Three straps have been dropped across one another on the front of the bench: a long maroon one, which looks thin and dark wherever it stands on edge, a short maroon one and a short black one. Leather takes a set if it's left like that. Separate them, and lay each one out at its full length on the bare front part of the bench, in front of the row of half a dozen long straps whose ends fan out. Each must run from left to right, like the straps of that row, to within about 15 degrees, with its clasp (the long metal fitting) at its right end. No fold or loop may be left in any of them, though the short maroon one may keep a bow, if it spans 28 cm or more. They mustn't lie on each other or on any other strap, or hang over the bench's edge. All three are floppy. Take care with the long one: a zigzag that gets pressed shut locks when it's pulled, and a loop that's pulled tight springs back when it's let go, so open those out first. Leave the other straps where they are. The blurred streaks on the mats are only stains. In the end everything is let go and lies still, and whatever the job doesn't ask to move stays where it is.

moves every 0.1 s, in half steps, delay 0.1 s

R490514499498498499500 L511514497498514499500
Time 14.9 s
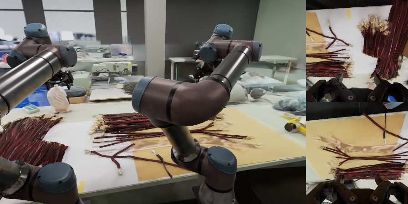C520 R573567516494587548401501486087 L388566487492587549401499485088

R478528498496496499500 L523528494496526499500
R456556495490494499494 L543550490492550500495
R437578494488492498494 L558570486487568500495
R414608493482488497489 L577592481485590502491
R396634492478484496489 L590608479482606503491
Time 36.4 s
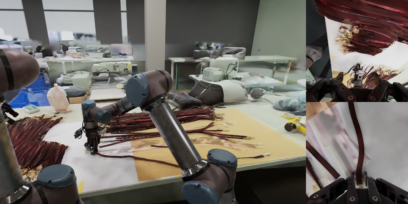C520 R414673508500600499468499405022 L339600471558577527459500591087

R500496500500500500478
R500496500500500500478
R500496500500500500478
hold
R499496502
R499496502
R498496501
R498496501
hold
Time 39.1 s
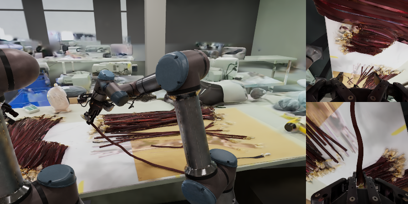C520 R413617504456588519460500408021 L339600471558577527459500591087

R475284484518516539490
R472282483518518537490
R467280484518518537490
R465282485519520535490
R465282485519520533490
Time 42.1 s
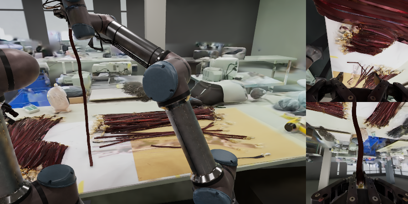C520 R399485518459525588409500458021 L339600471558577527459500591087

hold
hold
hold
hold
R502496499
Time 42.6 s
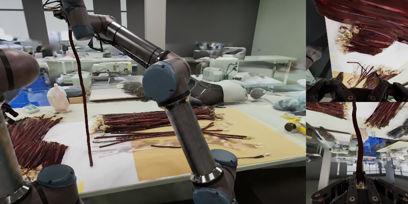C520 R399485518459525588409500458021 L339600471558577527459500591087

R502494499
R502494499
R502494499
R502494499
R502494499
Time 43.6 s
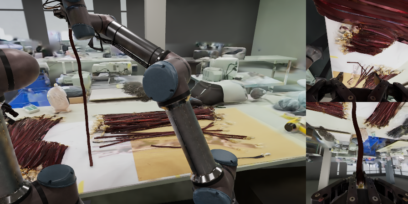C520 R399485518459525588409500458021 L339600471558577527459500591087

hold
R513504504499506498490
R529508507497512497490
R570514517493530496490
R606520523487544496490
R656530530480564496490
R695536533476582495490
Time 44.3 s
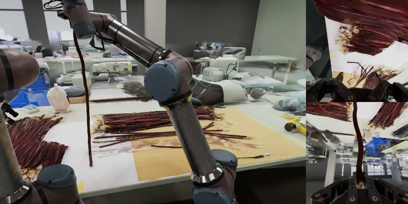C520 R406486520469528591406500467021 L339600471558577527459500591087

R727544522473594498490
R747550511471600498490
R755556484472602502490
R758560462474602503490
R752566431477598506490
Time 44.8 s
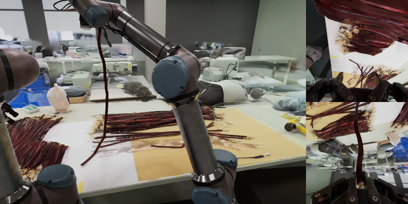C520 R439494522512543590401500514021 L339600471558577527459500591087

R748572409479596508490
R749578386481594509490
R747582371482592511490
R746588369484588512490
R740592373486584512490
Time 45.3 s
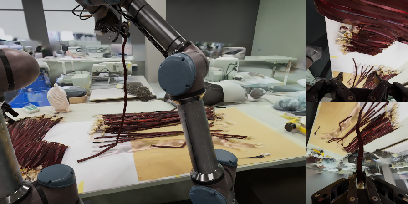C520 R474505510548554569418500558021 L339600471558577527459500591087

R733602390488578513490
R730612406488572513490
R727624430490564514490
R724634448492556514490
R719644471494548513490
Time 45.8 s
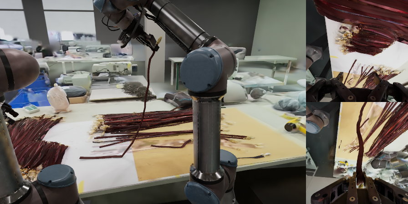C520 R510520494567562542447500585021 L339600471558577527459500591087

R715652491494542513490
R713658507495534511490
R709662518495530511490
R707664526497528512490
R706666530497526512490
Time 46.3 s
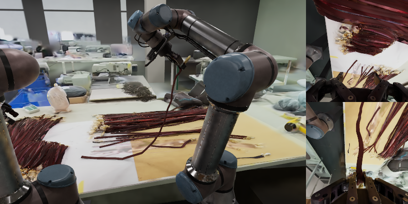C520 R546545494570568524468500595021 L339600471558577527459500591087

R704668531497524512490
R703670533496522513490
R698674536495518515490
R694678537497514518490
R689682539496510522490
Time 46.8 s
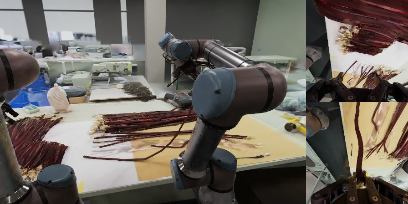C520 R573568499567573515478500598021 L339600471558577527459500591087

R684686540497508524490
R679688543496506526490
R677692544496504528490
R674696546495502530490
R672700545495500532490
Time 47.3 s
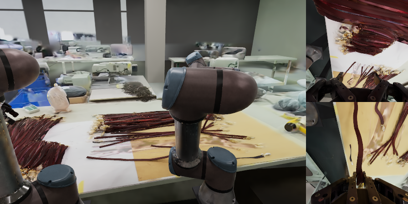C520 R600595506558581510483500598021 L339600471558577527459500591087

R668704544494498534490
R665706543493498538490
R659712541491498543490
R653716539492498548490
R644718536490498553490
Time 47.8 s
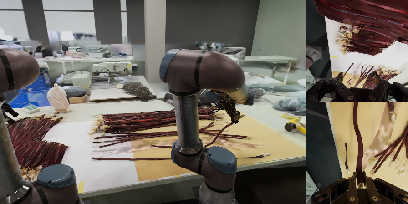C520 R628629514539592507482500598021 L339600471558577527459500591087

R635716536489498557490
R624700533490498553490
R614684530491498552490
R601656526493498544490
R587630522493496538490
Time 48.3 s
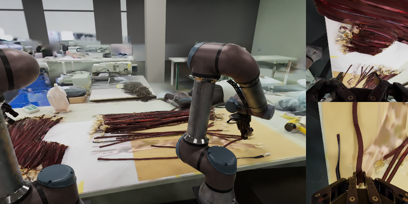C520 R647658519513599502480500598021 L339600471558577527459500591087

R568598516496496528490
R551574511496498522490
R533550508498498514490
R520532504498500508490
R510520501
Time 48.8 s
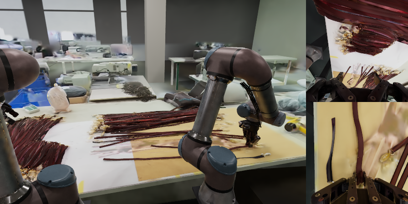C520 R655669521501600501479500598021 L339600471558577527459500591087

R504512499
R502508499
R501508498
R500506500
R500504500
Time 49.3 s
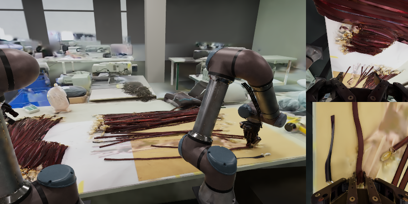C520 R656671521500600500479500598021 L339600471558577527459500591087

hold
hold
hold
hold
R500498500500500500520
R500498500500500500520
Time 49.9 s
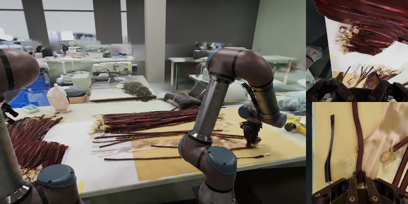C520 R656672521500600500479500598021 L339600471558577527459500591087

R500498500500500500520
R500498500500500500520
R500498500500500500516
hold
R500482500
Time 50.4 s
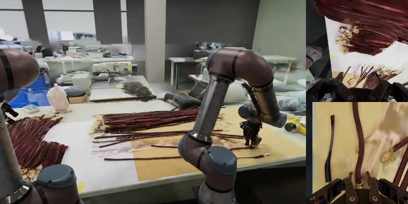C520 R656672521500600500479500598041 L339600471558577527459500591087

R500466500
R500426500
R500390500
R498348499500500500508
R496318501500500500508
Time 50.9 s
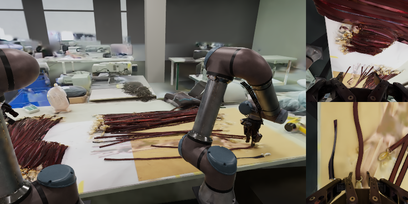C520 R656662521500600500479500598042 L339600471558577527459500591087

R492296500500500500517
R490284499500500500517
R488278498500500500519
R487274496500500500517
R487274496502500501518
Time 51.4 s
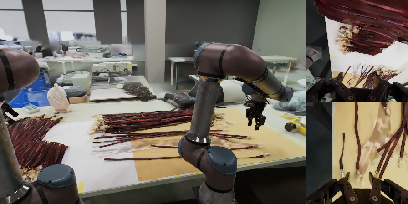C520 R655634521499600499479500598058 L339600471558577527459500591087

R485274495502500499516
R486284498502498499516
R486296498501498498515
R488324498500498500513
R488348498500500500511
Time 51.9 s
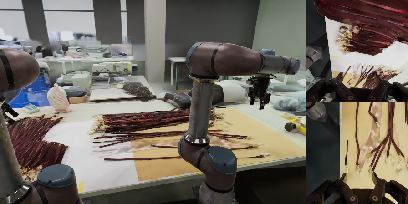C520 R654599521500600500479500598080 L339600471558577527459500591087

R490384497500500500507
R492410498500500500506
R494442498
R496464499
R498480499
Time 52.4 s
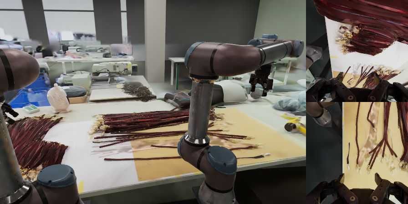C520 R653585521499600500479500598086 L339600471558577527459500591087

R498490499
R499494502
hold
hold
hold
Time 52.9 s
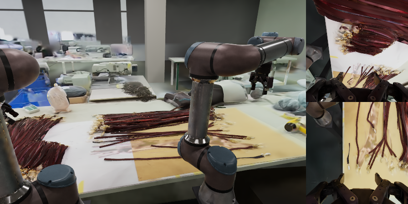C520 R653583521500600500479500598087 L339600471558577527459500591087

hold
hold
hold
hold
hold
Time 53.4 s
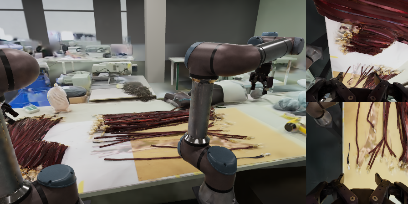C520 R653583521500600500479500598087 L339600471558577527459500591087

hold
hold
hold
hold
hold
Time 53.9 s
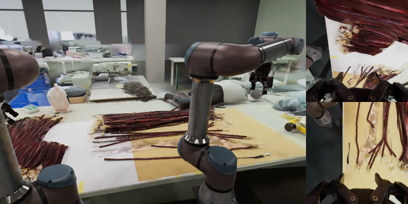C520 R653583521500600500479500598087 L339600471558577527459500591087

hold
hold
hold
hold
hold
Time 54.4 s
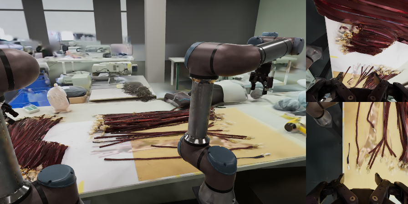C520 R653583521500600500479500598087 L339600471558577527459500591087

done
